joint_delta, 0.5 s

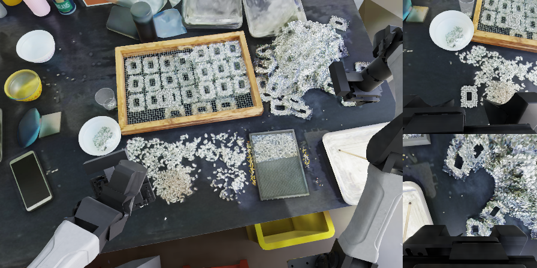R joints -26 146 137 -84 -5 -108, 432 -542 33, 0 10 -99, 99 -14 -2, 32. L joints -35 86 51 -33 -20 -40, 263 160 47, 49 8 -87, 17 -99 0, 74. Camera 144 -8 763, 34 -5 -94, -18 -98 -1

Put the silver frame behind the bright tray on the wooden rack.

R501495489508500498499 L500510498499501500499
